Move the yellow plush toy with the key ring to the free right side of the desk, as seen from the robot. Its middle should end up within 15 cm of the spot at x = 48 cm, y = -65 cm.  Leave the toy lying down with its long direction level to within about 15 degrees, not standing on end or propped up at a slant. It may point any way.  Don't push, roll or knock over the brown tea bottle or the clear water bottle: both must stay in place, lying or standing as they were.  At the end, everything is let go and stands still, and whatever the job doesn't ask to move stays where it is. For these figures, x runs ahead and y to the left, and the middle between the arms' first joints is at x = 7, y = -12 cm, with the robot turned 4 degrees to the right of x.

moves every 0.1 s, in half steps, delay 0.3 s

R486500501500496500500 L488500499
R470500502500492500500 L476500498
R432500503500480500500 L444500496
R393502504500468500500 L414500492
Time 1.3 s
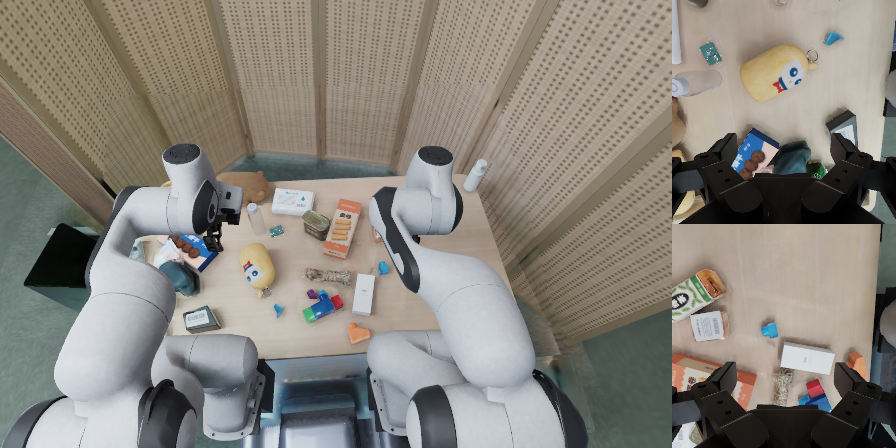C558 R549718372499600498502498400085e552632255 L424714371497600501500501400085e428632252

R361504506500452502500 L384500489
R343508508500440502500 L371500486
R339514512498430504500 L367500488
R339518514496424504500 L367500488
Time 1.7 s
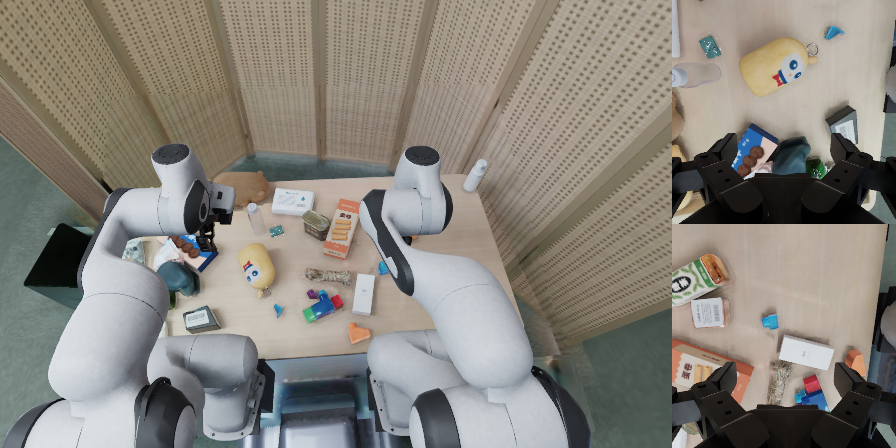C558 R541717372500600499511499401085e553632255 L417714371498600501501501400085e428632252

R338524516494420502500 L368500492
R338528518494416502500 L366504494
R336532518494412502500 L368506498
R334534518492410501500 L368508498
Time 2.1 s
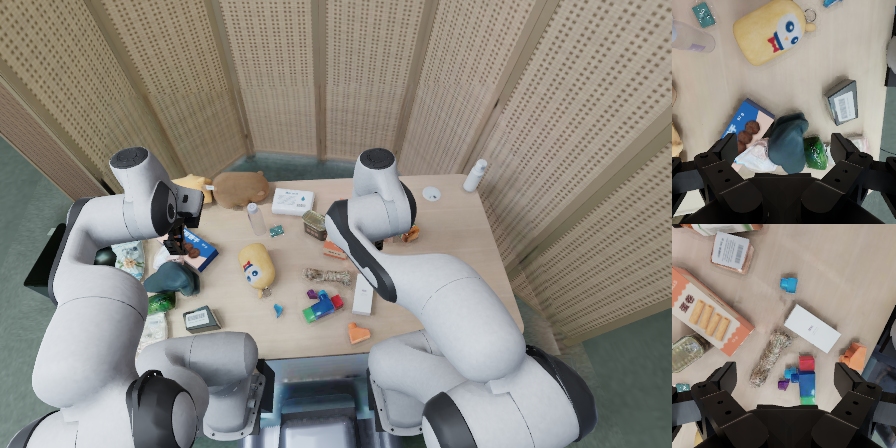C558 R519717372500600502545501411085e556630260 L399713368499600501501502400085e428632252

R336538516492408501500 L384508499496502504500
R336542516492408501500 L396508500496502504500
R336548516494408502500 L422508502496502504500
R338552516494410500500 L440508504496504506500
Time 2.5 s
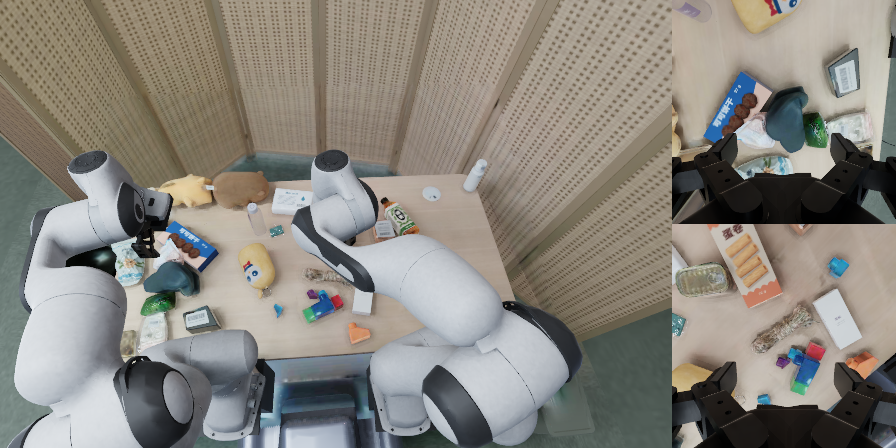C558 R496720373501600502579501439085e555626272 L381713366499600503501503400085e427631255

R342560516496412498500 L460506505496504506500
R346566519496414498500 L474506504496504506500
R350578521498420498500 L480506503496502504500
R354586521498424496500 L482506501498502504500
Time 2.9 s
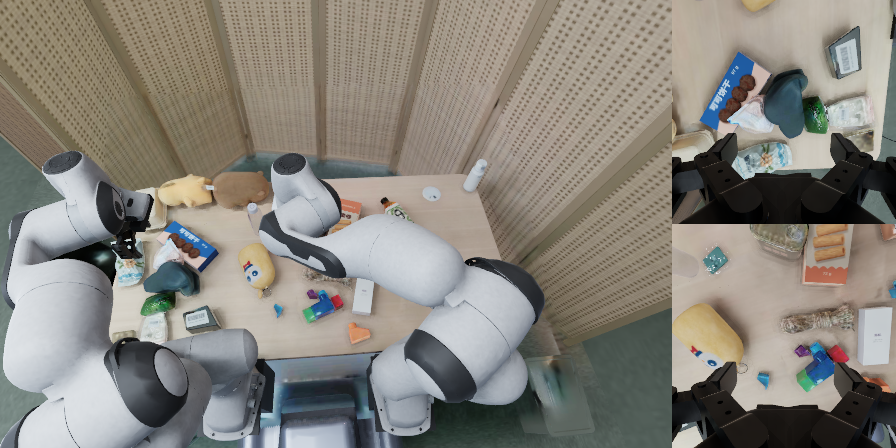C558 R473725374499600501598501481085e548624287 L371713366499600502501502400085e426629259

R364600522498432496500 L484506501
R372610519498438498500 L484506501
R396612518498454498500 L484506501
R419610516498468498500 L488506501
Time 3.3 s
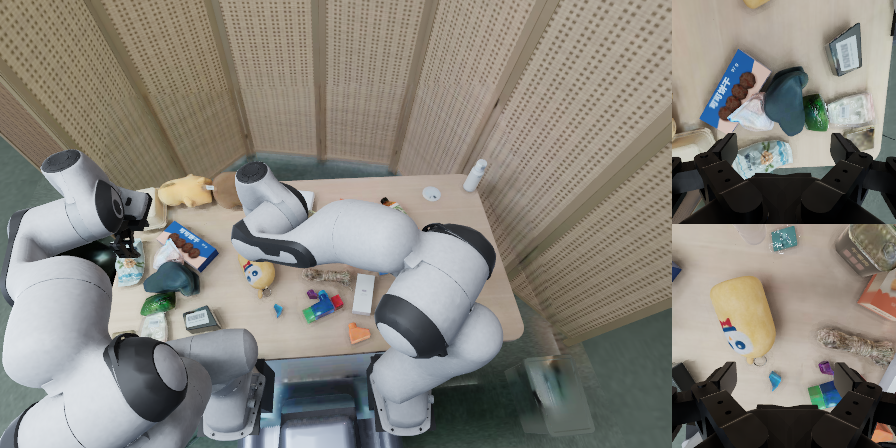C558 R452734375499600501598501521085e537626302 L370713366499600502501502400085e425628260

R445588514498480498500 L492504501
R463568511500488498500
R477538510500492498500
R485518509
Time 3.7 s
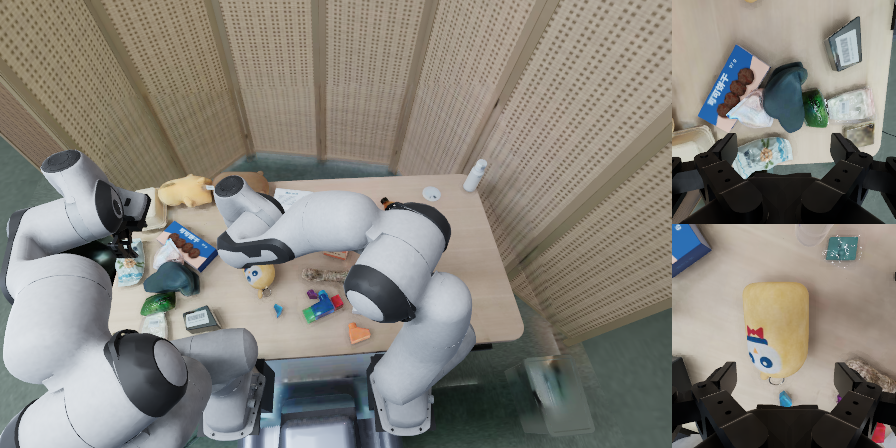C558 R438749376500600500591500542085e526631315 L368714366498600501500501400085e425628261

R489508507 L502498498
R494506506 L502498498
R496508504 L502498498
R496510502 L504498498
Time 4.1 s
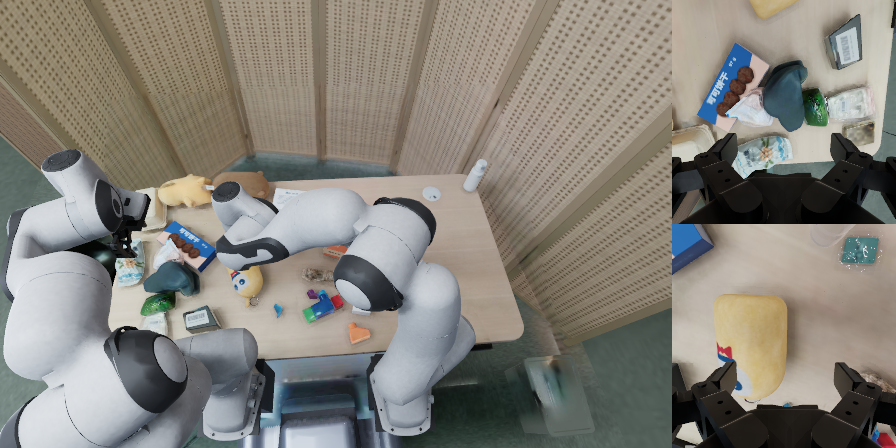C558 R435755376500600499590501544085e523634320 L368714366497600501500501400085e425628262

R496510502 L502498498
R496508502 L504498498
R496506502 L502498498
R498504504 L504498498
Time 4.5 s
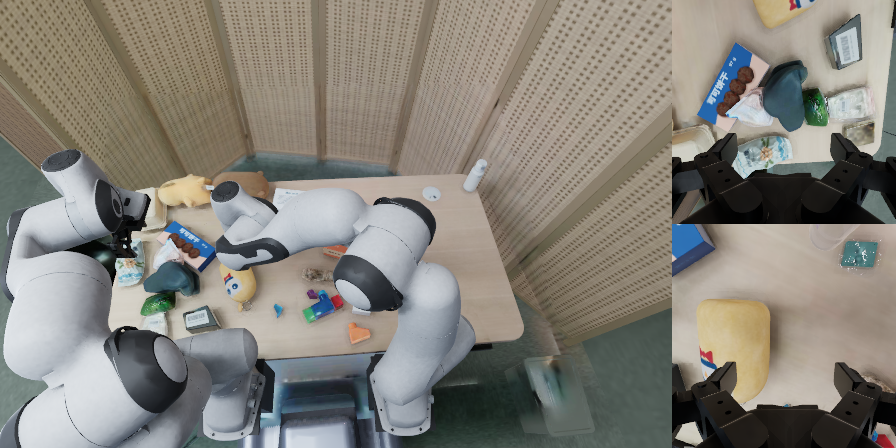C558 R435755377500600500589500545085e522634320 L368714366497600501500501400085e425628262

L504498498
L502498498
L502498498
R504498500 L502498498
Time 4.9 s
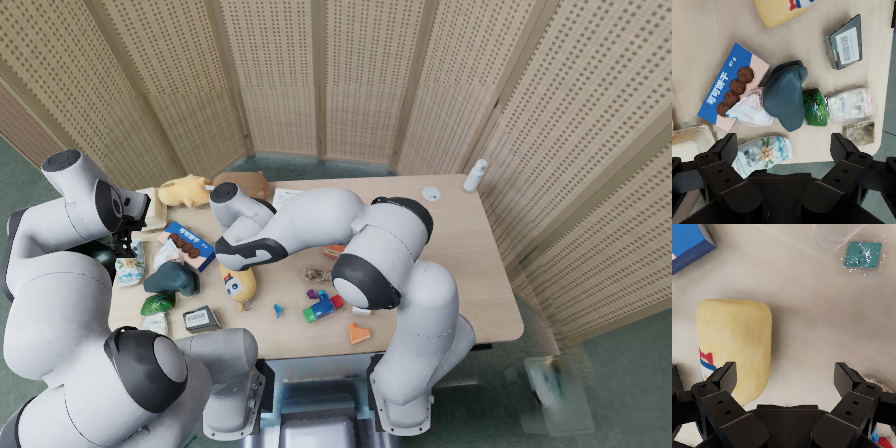C558 R434756377500600500589500546085e522635321 L368714366497600501500501400085e425628262

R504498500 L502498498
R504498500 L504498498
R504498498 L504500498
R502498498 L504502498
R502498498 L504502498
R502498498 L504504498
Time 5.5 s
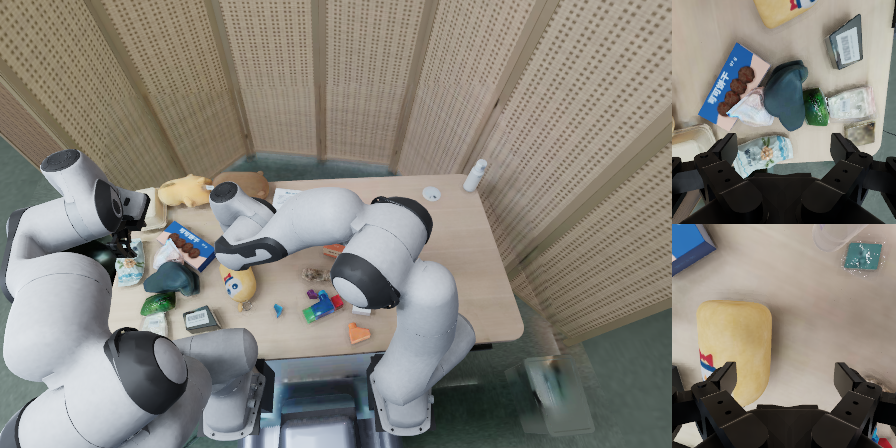C558 R434756377500600500589500546085e521635321 L368714366497600501500501400085e425628262

R493498489 L504504498
R483498483 L502502498
R457498461500504500500 L502502498
R434500443500506500500
R422524436500510500500
R418548438500510500500
R439582457500510500500
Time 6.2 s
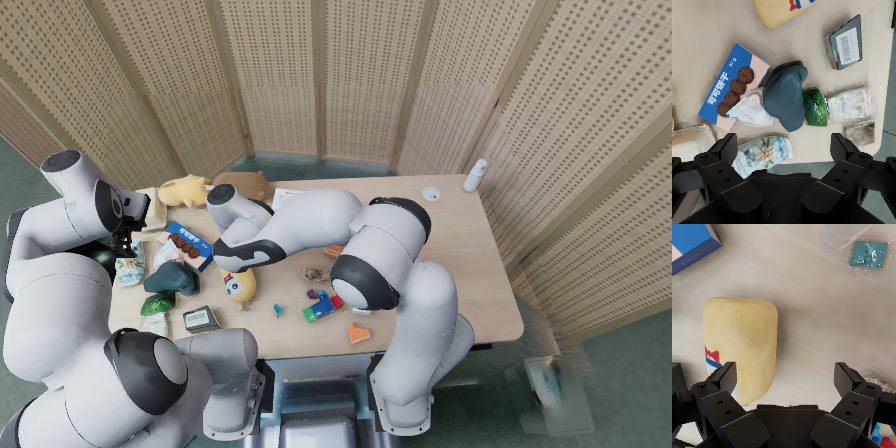C558 R432756374500600500588500547085e520636321 L368714366497600501500501400085e425628261

R459606481498510502500
R474606498498508504500
R485594509500506504500
R487574511500506504500
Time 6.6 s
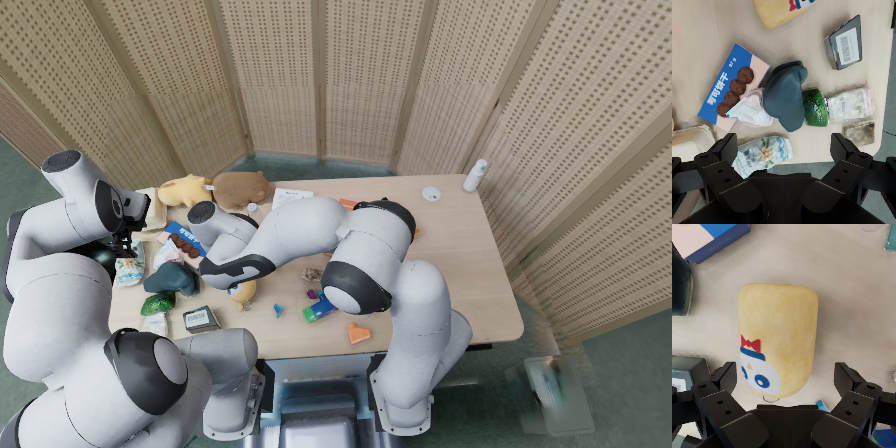C558 R423761365502600500589498545085e515638321 L368714366497600501500501400085e425628261

R485558509502506504500
R484544505502506504500
R482536503502506504500
R484526501502506502500
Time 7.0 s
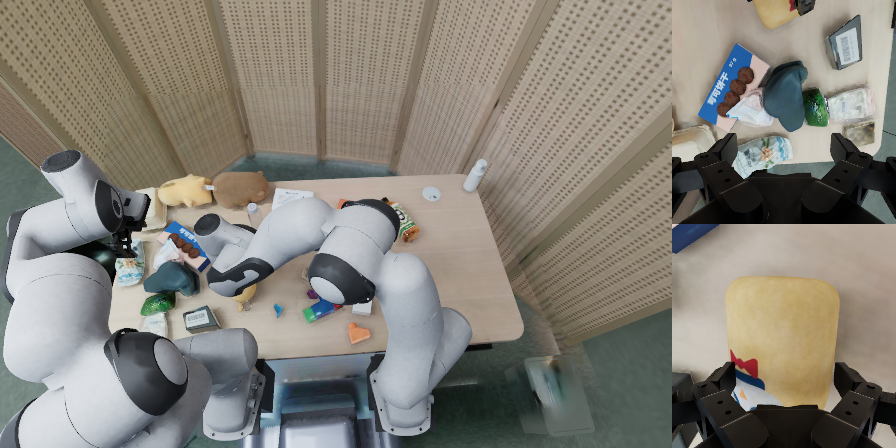C558 R422774365502600499590499544085e510644326 L368714366497600501500501400085e425628261

R486516503502504504500
R486510503502504504500
R486506503502504504500
R488504503502504504500
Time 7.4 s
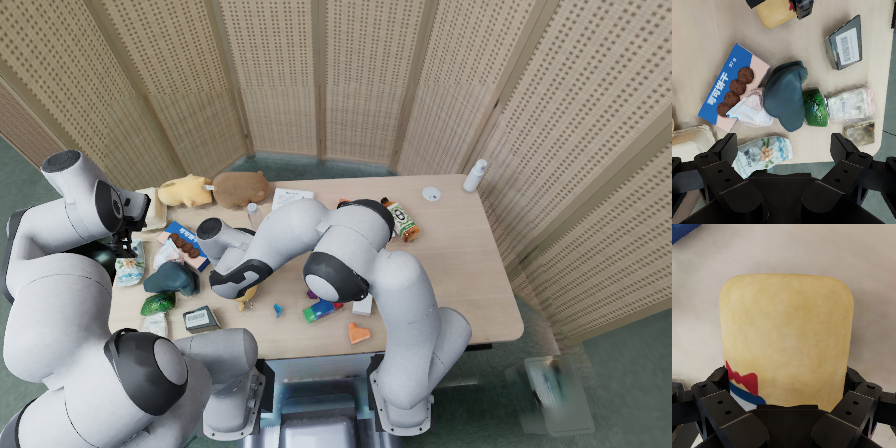C558 R422779365502600499590499543085e508646328 L368714366497600501500501400085e425628261

R488504503502504504500
R490506503502504504460
R492506501500504502460
R496504500500502500460
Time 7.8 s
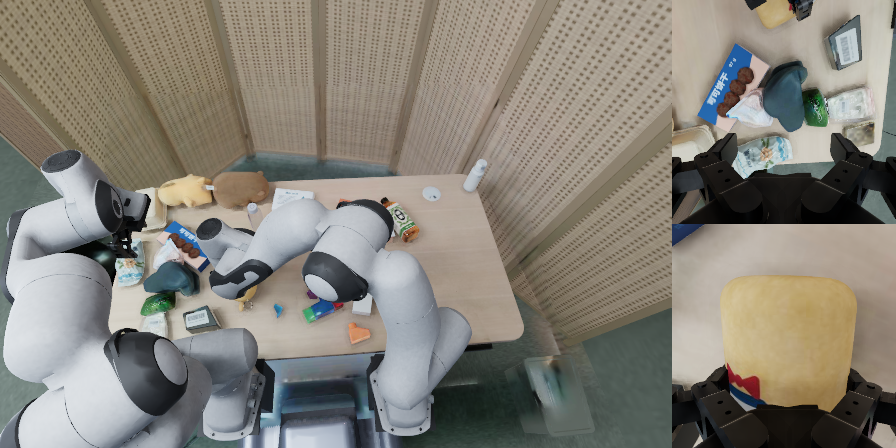C558 R421779365501600499590499543085e508647328 L368714366497600501500501400085e425628261

R498504500500502500460
R502508496500500498460
R502506496500500500460
R502506496500500500460
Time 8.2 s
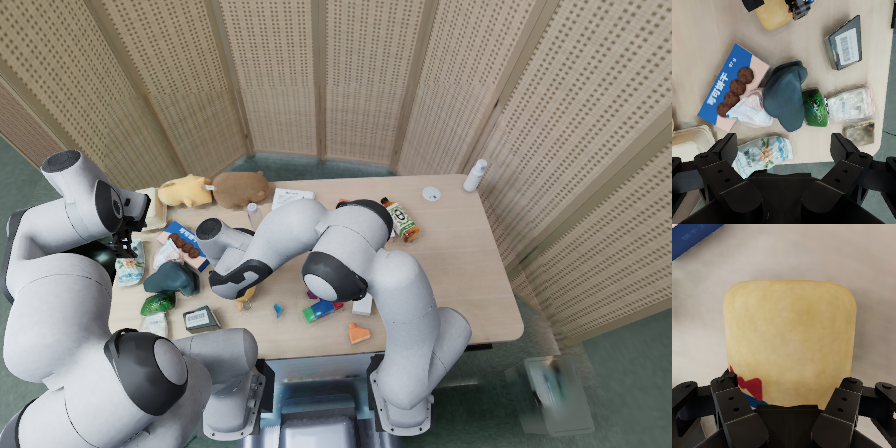C558 R420779366500600500591500542065e507647328 L368714366497600501500501400085e425628261

R502504498
R502504498
R502504498
R502504498
R502504498
R502502498
R502502498
R502502498
R502502498
R502502498
R502502498
R502502498
R502502498
R502502498
R502502496
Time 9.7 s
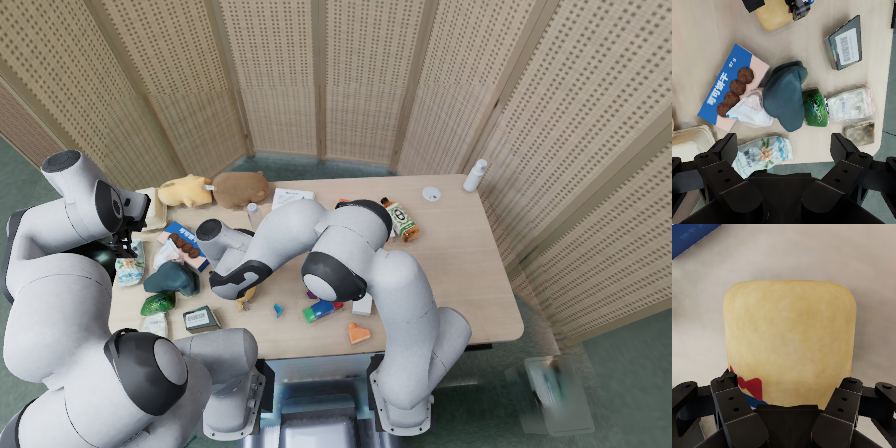C558 R420780366500600500591500542065e507647328 L368714366497600501500501400085e425628261

R502502496
R502502496
R502486496
R504470498
R522432500
R542394503
R589366511
R631346516
R671352521
R697368519
R708390513
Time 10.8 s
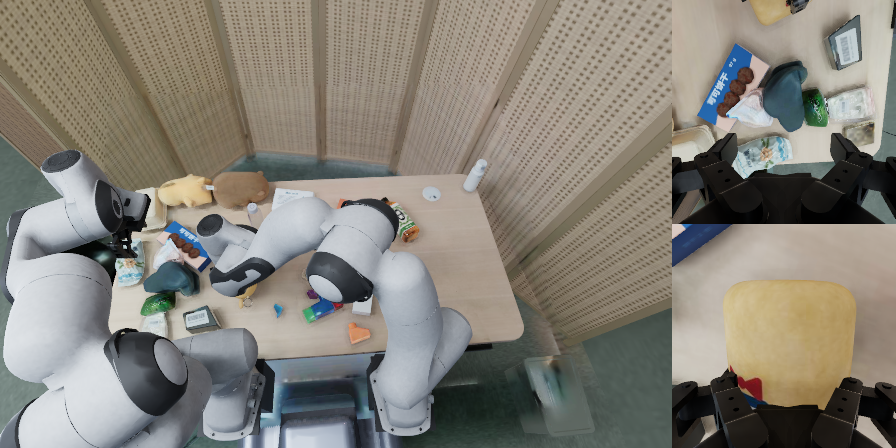C558 R423773367500600501591500541065e512643326 L368714366497600501500501400085e425628261

R708408507
R704420505
R702428507
R700434507
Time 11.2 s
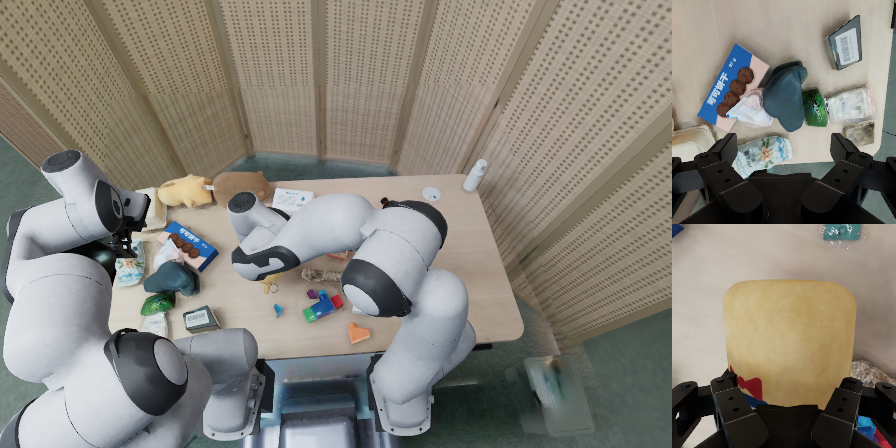C558 R448758374500600501591500541065e527631315 L368714366497600501500501400085e425628261

R698438509
R696442506
R692446506
R688450506
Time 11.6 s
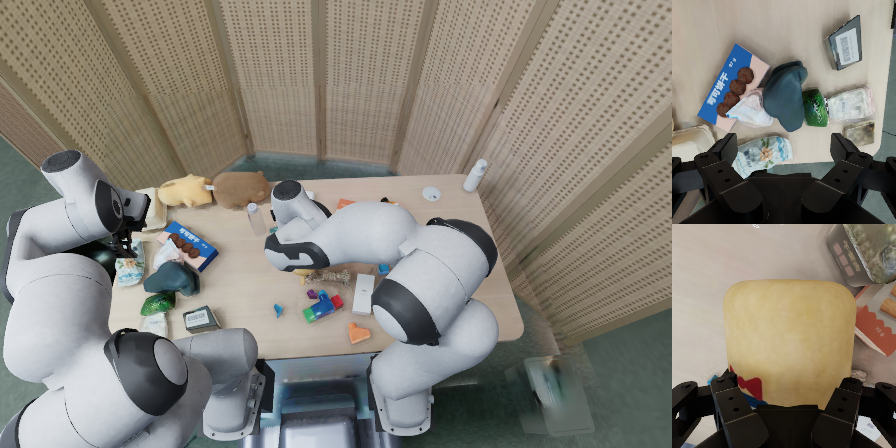C558 R476752378501600501591499541065e540625303 L368714366497600501500501400085e425628261

R686454506
R686460506
R686464508
R686470510
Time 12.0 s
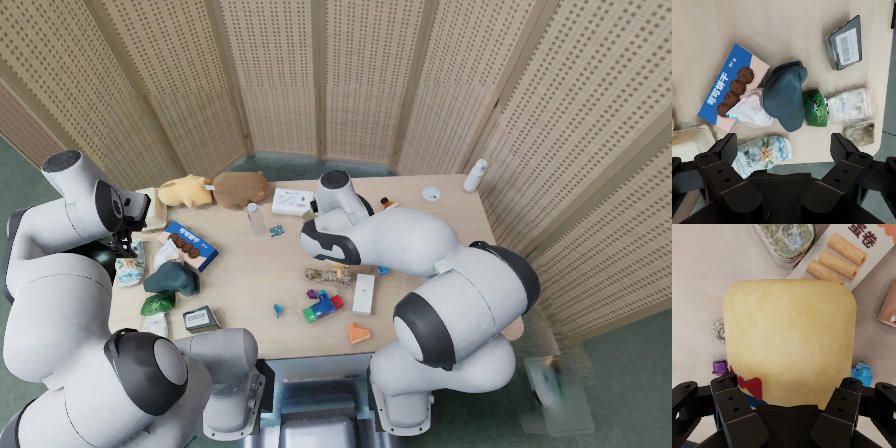C558 R502749383502600500591498541065e548623294 L368714366497600501500501400085e425628261

R686472510
R684478510
R682482511
R679486515
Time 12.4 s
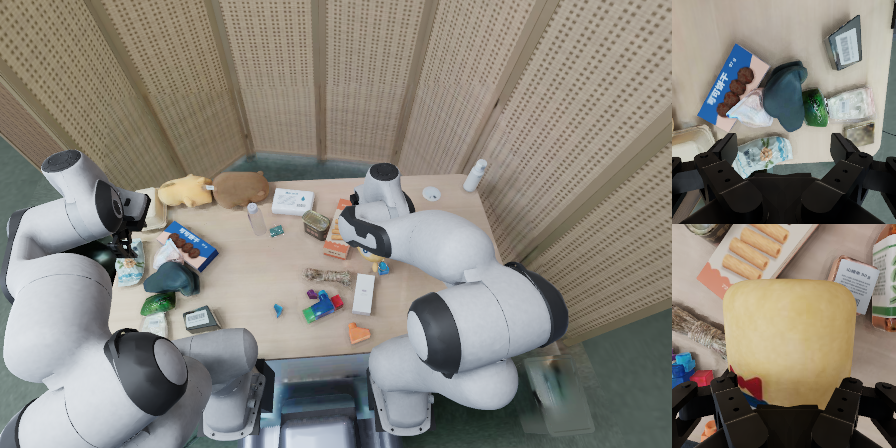C558 R529747387500600500592500540065e554623288 L368714366497600501500501400085e425628261

R677492521
R676504531
R678516537
R677534541
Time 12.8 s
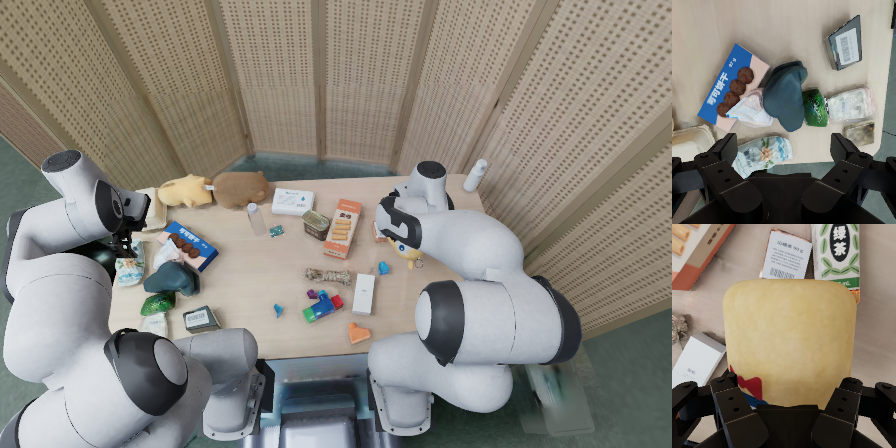C558 R561747389500600500592500540065e557624288 L368714366497600501500501400085e425628261

R677548543496496498490
R661572544
R647592543
R607608538
